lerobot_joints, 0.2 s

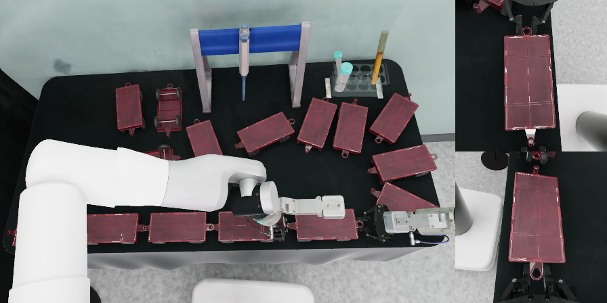R joints 81 77 -126 -88 33 -30 39, 312 -273 36, 7 72 -70, 99 6 16, 18. L joints -91 15 117 -101 -84 45 0, 299 -71 59, 1 -31 -95, -100 -4 0, 18. Camera 142 2 886, 39 8 -92, 5 -100 -7
{"right_j1.pos": 80.7, "right_j2.pos": 77.2, "right_j3.pos": -126.1, "right_j4.pos": -88.2, "right_j5.pos": 33.4, "right_j6.pos": -30.1, "right_j7.pos": 38.9, "right_grip.pos": 26, "left_j1.pos": -91.1, "left_j2.pos": 14.6, "left_j3.pos": 117.0, "left_j4.pos": -101.2, "left_j5.pos": -84.2, "left_j6.pos": 45.4, "left_j7.pos": 0.4, "left_grip.pos": 26}

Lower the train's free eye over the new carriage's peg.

{"right_j1.pos": 80.7, "right_j2.pos": 77.2, "right_j3.pos": -126.1, "right_j4.pos": -88.2, "right_j5.pos": 33.4, "right_j6.pos": -30.1, "right_j7.pos": 38.9, "right_grip.pos": 0, "left_j1.pos": -91.0, "left_j2.pos": 13.2, "left_j3.pos": 116.3, "left_j4.pos": -99.9, "left_j5.pos": -84.8, "left_j6.pos": 45.8, "left_j7.pos": 0.5, "left_grip.pos": 0}
